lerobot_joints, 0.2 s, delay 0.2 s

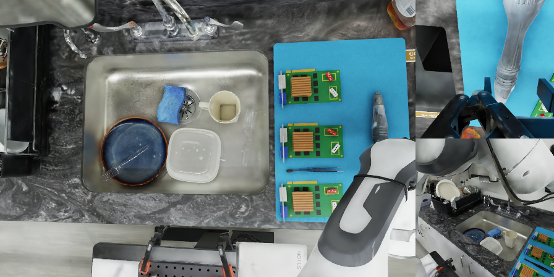R joints -37 27 -13 -108 44 144 -87, 488 -499 78, 42 -1 -91, -6 100 -4, 58. Camera 444 -185 865, 8 13 -99, 2 -99 -13
{"j1.pos": -37.2, "j2.pos": 26.9, "j3.pos": -13.1, "j4.pos": -107.7, "j5.pos": 43.9, "j6.pos": 143.8, "j7.pos": -87.2, "grip.pos": 66}

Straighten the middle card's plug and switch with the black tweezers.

{"j1.pos": -30.4, "j2.pos": 20.6, "j3.pos": -16.5, "j4.pos": -115.2, "j5.pos": 26.6, "j6.pos": 145.5, "j7.pos": -87.9, "grip.pos": 66}
